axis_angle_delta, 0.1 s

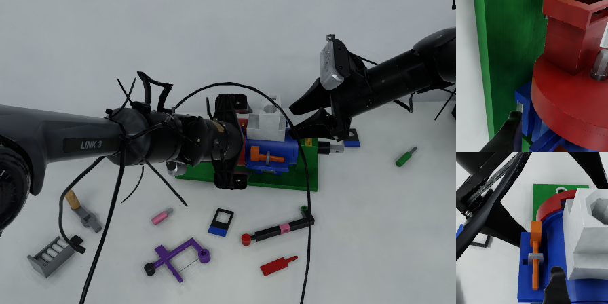R 460 -73 129, 13 81 -57, 99 -15 1, 51. L 453 17 89, 63 -37 -69, 72 -6 69, 97. Camera -12 20 547, 69 4 -72, 0 -100 -5

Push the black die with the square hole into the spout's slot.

right rotation: 0.55 0.84 0.04 0.1; gripper: 5.2
left position: 0.0 1.5 0.0; rotation: 0.96 0.24 0.11 1.7; gripper: 9.7
